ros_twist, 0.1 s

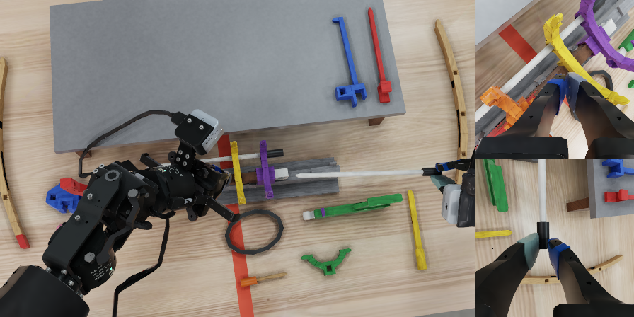R 271 -275 104, 51 48 -72, 84 -11 52, 10. L 307 11 69, 21 -60 -77, -65 -68 35, 0. Camera 130 14 824, 26 -3 -97, -12 -99 0

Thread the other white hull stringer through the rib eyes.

right_twist: {linear: {x: 0.006, y: 0.012, z: -0.034}, angular: {x: -0.06, y: 0.03, z: 0.10}}
right_gripper: {position: 0.000}
left_twist: {linear: {x: 0.000, y: 0.000, z: 0.000}, angular: {x: 0.00, y: 0.00, z: 0.00}}
left_gripper: {position: 0.000}
